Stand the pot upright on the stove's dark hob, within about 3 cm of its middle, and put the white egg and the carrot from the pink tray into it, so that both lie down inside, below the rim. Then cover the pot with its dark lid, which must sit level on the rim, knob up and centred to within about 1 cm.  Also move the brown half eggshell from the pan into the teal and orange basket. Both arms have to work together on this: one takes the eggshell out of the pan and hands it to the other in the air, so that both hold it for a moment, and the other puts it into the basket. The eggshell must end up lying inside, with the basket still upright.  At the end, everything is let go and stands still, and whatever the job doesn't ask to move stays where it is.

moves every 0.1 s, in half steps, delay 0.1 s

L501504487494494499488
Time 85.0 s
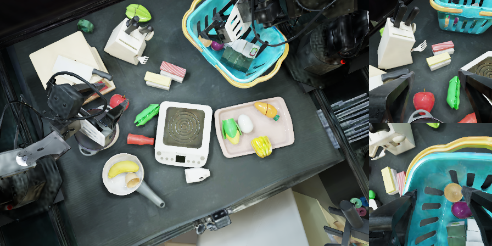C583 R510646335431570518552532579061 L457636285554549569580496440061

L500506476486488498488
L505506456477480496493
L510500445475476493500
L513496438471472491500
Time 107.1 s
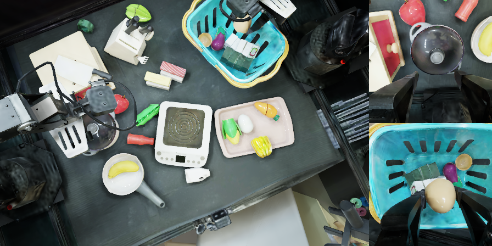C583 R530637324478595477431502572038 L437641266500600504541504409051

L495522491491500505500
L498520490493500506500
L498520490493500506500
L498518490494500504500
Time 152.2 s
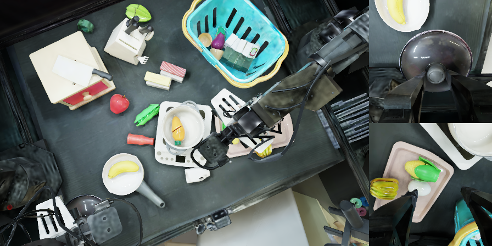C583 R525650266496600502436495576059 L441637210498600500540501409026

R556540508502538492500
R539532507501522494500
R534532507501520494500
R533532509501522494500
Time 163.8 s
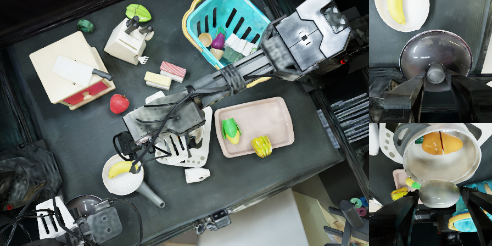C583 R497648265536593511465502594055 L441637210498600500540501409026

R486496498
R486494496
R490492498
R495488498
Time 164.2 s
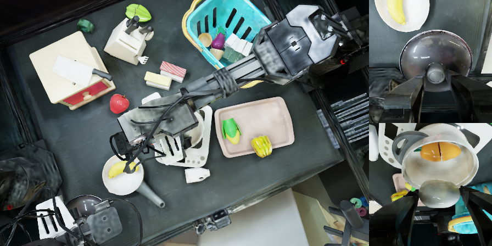C583 R495650265536592511466502594055 L441637210498600500540501409026

R497486497
R497486497
R499486497
R499486497
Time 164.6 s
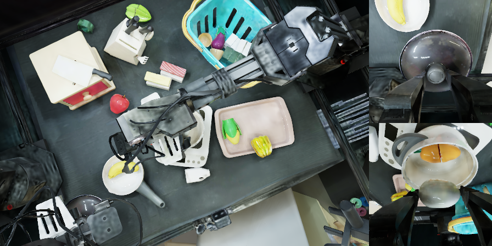C583 R495650265536592511466502594055 L441637210498600500540501409026

R497486497
R499484497
R499486497
R499486497
R499486497
R499486497
R499486497
R503500499
R506514501
R512522503
R514520504
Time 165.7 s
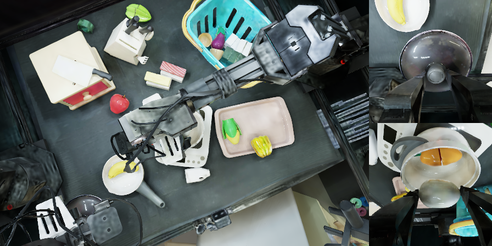C583 R495653265536592511467502594055 L441637210498600500540501409026

R514518504
R514518502
R510508502
R509504500
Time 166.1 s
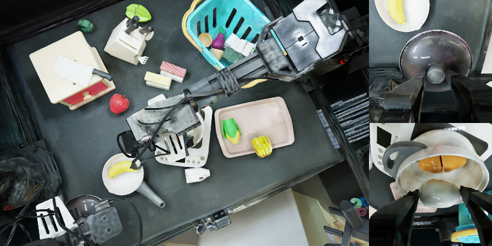C583 R497658266536593511467502595055 L441637210498600500540501409026

R509504500
R511506501
R509500500
R507500499
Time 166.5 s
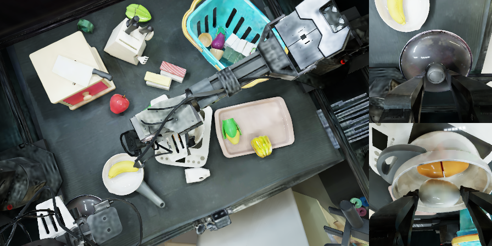C583 R498661267536593510468502595055 L441637210498600500540501409026

R507500499
R508502497
R510504498
R507498499
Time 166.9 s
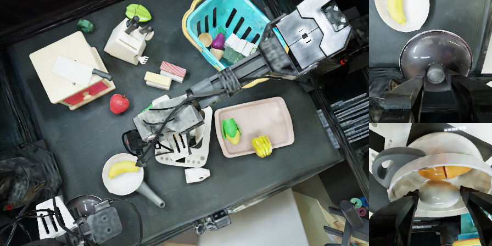C583 R499663267536593510468502595055 L441637210498600500540501409026

R505492498
R505488498
R505490498
R503488497
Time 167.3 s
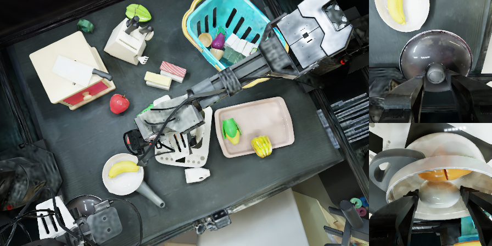C583 R499664267536593510468502595055 L441637210498600500540501409026

R503488497
R503488497
R503488497
R503488497
R503492497
R503496497
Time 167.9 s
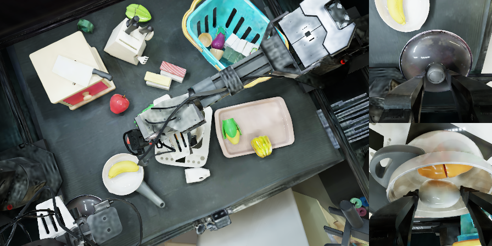C583 R499663267536593510468502595055 L441637210498600500540501409026

hold
hold
hold
hold
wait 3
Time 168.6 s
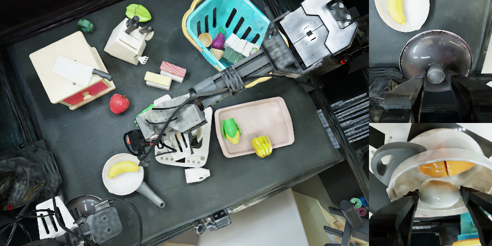C583 R500663267535593510467502594055 L441637210498600500540501409026

hold
R499500502500502500514
R499500502500502500506
R498498499498500499505
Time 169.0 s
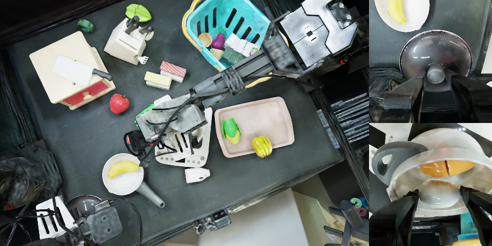C583 R500663267535593510467502594057 L441637210498600500540501409026

hold
hold
hold
hold
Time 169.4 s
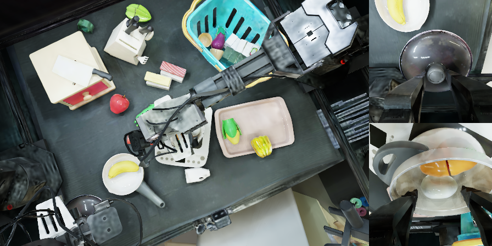C583 R500663267536593510467503594059 L441637210498600500540501409026

hold
hold
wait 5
R496490500
R490478498
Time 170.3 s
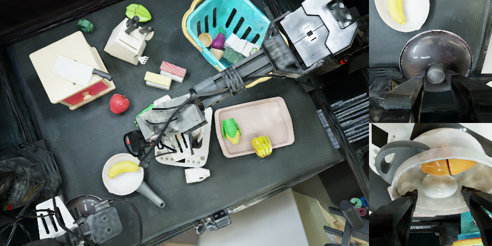C583 R500662266535593510467503594059 L441637210498600500540501409026

R486462498
R481452498
R489446491
R498444486
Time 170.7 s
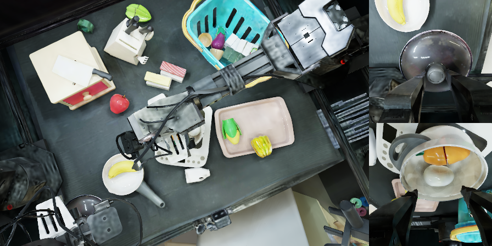C583 R497653265534593509466503594059 L441637210498600500540501409026

R525456470
R549470456
R554476450
R564476448
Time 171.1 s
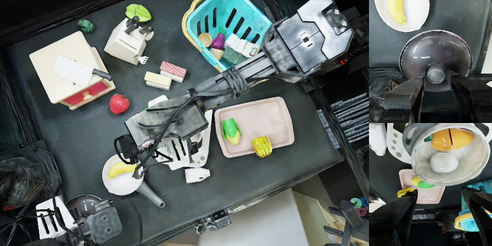C583 R500646261536593509467503595059 L441637210498600500540501409026

R570480453
R563484458
R566488456 L512500512
R569490455 L529498524
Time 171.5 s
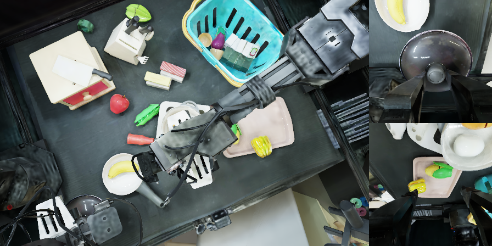C583 R510643253536593510467503594059 L441638210498600500540501408026

R565492459 L533496528
R568494456 L543494540
R571494456 L554492549
R567496460 L554492549
